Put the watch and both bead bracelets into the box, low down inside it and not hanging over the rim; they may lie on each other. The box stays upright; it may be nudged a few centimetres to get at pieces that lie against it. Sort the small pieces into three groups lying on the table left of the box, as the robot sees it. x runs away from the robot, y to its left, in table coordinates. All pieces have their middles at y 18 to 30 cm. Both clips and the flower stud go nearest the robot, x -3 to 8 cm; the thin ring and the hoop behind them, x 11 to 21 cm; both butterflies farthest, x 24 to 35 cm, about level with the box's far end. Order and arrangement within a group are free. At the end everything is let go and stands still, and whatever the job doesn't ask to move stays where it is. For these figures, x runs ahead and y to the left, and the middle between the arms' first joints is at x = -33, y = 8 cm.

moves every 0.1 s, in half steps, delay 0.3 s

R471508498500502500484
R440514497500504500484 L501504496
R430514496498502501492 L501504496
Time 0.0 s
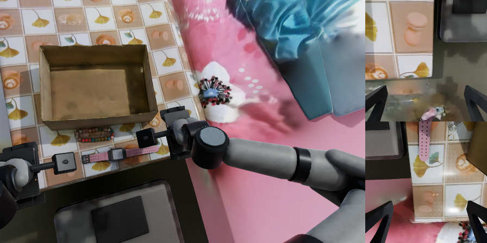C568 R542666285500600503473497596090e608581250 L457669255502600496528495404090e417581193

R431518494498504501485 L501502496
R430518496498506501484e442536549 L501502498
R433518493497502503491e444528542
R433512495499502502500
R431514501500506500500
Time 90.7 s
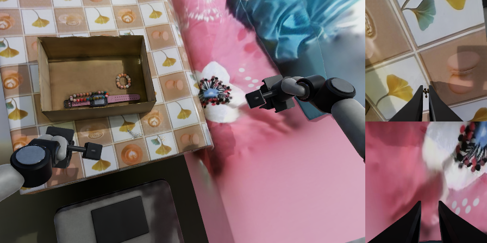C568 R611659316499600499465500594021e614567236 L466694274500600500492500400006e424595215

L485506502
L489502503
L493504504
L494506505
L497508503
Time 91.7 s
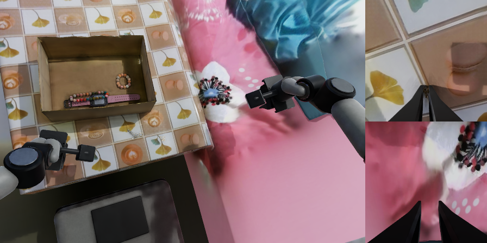C568 R611659316499600499465500594021e614567236 L462698273500600500494500400010e423597213

L501498504
L501498504
L499498504
L499498504
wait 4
L499488502
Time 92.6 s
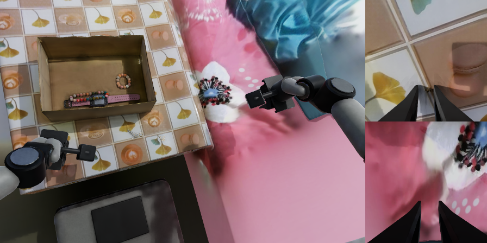C568 R611659316499600499465500594021e614567236 L463698274500600500494500400018e424597214

L500476500
L531456507498496499500
L560440516498492499500
L582458520499494498507
L588482520497498495507
L581498516495496496500
L551504503494496498500
L554502501496496499500
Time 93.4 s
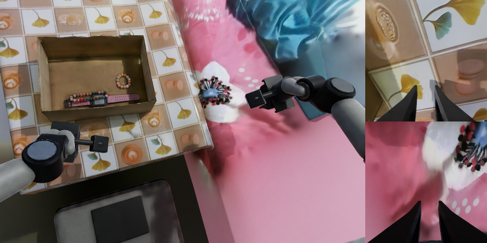C568 R611659316499600499465500594021e614567236 L475688280499600503498503400023e427597220

L560502507496494499500
L580504511495496496500
L560502503495498496500
L553502503494496498500
L558504509494494498500
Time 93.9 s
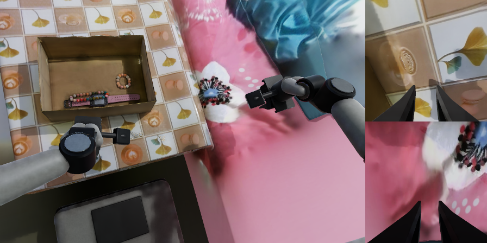C568 R611659316499600499465500594021e614567236 L489689285499600503503503400024e434602229

L580502513497496497500
L560500503
L553504503494498498500
L553506510494494500500
L569502512496494499500
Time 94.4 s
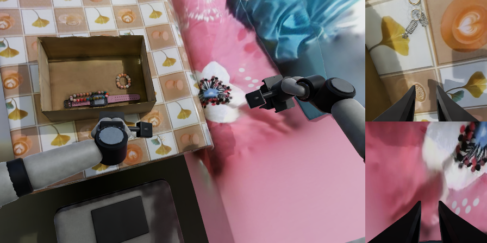C568 R611659316499600499465500594021e614567236 L503688288500600503506503400024e445607237

L563498504
L543508502
L529518502
L525520501
L528514498496500499500
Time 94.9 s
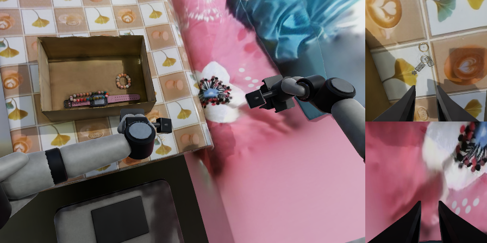C568 R611659316499600499465500594021e614567236 L515689292500600502510502400024e455611242

L522510496
L516510496
L512510495
L512510495
L512508495
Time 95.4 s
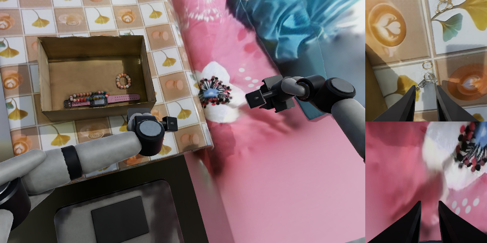C568 R611659316499600499465500594021e614567236 L519692294500600501511501401024e460613244

L511508497498500499500
L511508497
L508506494
L506504493
L502502494
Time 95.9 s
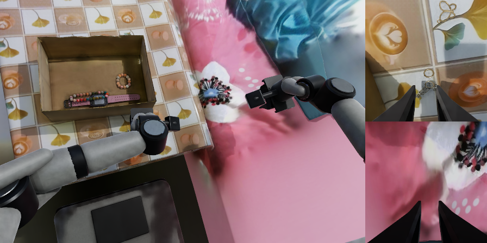C568 R611659316499600499465500594021e614567236 L521694294500600501512501401024e462614244

L502502494
L502502494
L502504494
L501502496
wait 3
L503508497500500500506
L504516495498500499506
L506522495
L504518499
L506510500
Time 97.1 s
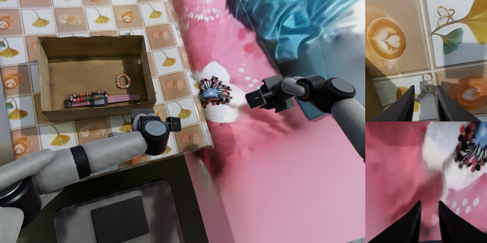C568 R611659316499600499465500594021e614567236 L522695293500600500512500401029e463615244

L505510504
L503516505
L501520502
L501512502502500501495
L501508502502500501495
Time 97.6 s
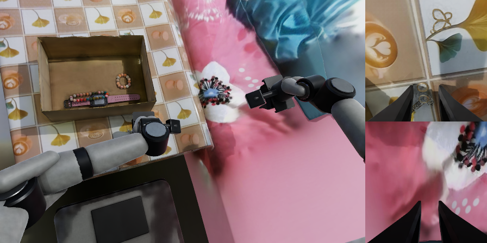C568 R611659316499600499465500594021e614567236 L523699292500600499512499401029e465617244

L502508501502500501492
L503508497500500500492
L502508494500500500492
L499506496500500500493
L500500500500500500494
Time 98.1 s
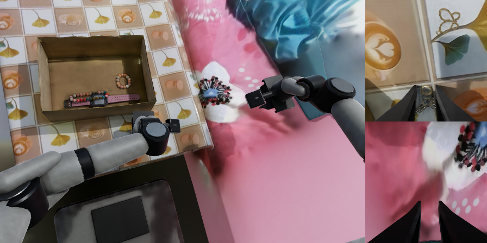C568 R611659316499600499465500594021e614567236 L523699294500600500512501401017e465618244

L500500500500500500495
L498502499500500500495
L498502499500500500495
L500500500500500500506
hold
